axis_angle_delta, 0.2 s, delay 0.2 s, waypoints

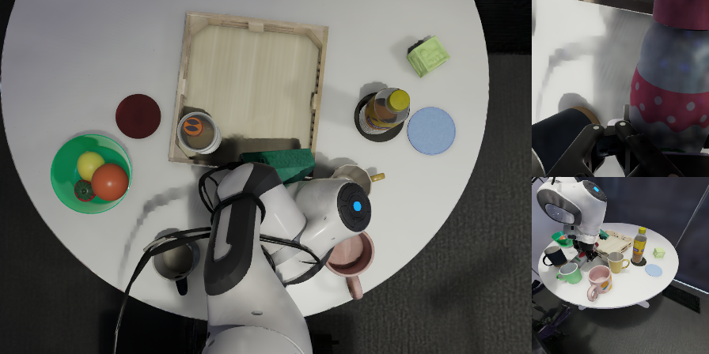R 525 -3 46, -4 47 -88, 10 -88 -47, 59. Camera 539 -33 1078, 5 -1 -100, 2 -100 1

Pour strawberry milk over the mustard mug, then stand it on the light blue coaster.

position: -0.6 0.9 4.1; rotation: 0.34 0.93 0.17 1.8; gripper: 1.8
